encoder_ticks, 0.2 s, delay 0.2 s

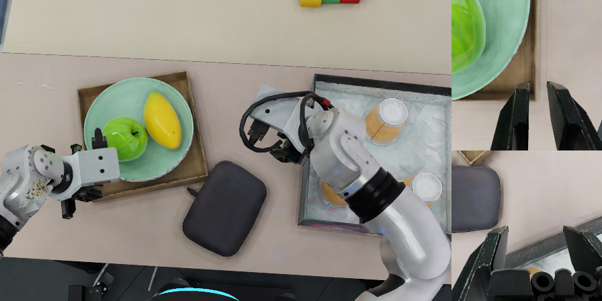R joints -92 -58 63 5 42 64 52, 344 -95 138, 23 33 -92, 90 -43 7, 48. L joints -74 87 -72 -8 -37 33 -62, 262 195 68, 6 -34 -94, -97 -26 3, 15. Camera 76 -23 911, 30 2 -95, 6 -100 0
996,1393,2761,2106,2522,2771,2637,48,1211,3037,1232,1961,1626,2422,1345,15

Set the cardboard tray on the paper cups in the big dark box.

948,1520,2804,2129,2448,2777,2710,39,1211,3037,1232,1961,1626,2422,1345,15
